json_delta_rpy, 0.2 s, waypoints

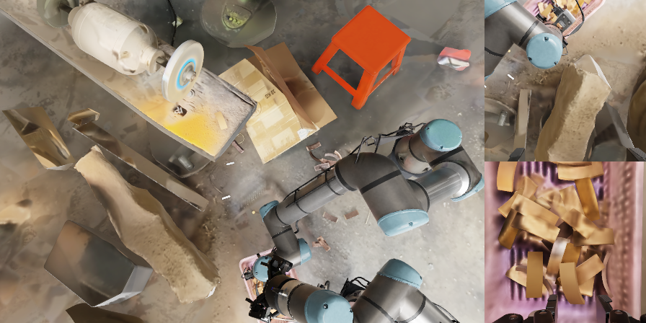R 356 306 116, 0 -1 -100, 73 68 -1, 39. L 376 360 677, 44 0 -90, 0 100 0, 87. Camera 410 376 1716, 11 -26 -96, -92 -40 0

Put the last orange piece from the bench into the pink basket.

{"right": {"position": {"x": 21.2, "y": -23.5, "z": 70.0}, "rotation": {"roll": 0.3, "pitch": 0.1, "yaw": 0.3}}}
